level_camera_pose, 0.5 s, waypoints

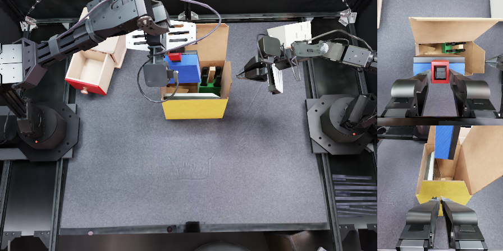R 137 792 381, -82 58 -2, -4 -1 100, 0. L -43 672 392, 18 97 19, 98 -18 -2, 27. Camera 1010, -1 96 29, 100 1 0
R534698345418558498496499600000 L489668348518597519598482498027

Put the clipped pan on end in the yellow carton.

R534698345418557498497499600000 L490667352519596520598480500000
